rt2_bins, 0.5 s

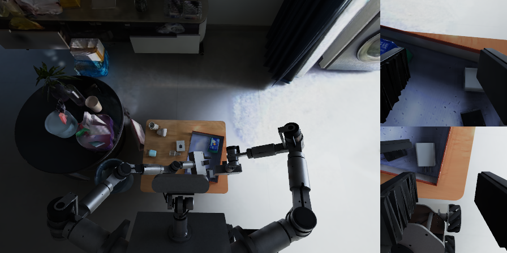R 280 -230 180, 2 2 -100, 9 -100 -2, 52. L 346 -161 122, 19 -69 -70, -98 -18 -9, 61. Camera 63 -20 1529, 35 -1 -94, 2 -100 1

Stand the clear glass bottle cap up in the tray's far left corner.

0 128 128 128 128 128 128 78 148 205 100 173 147 105 38
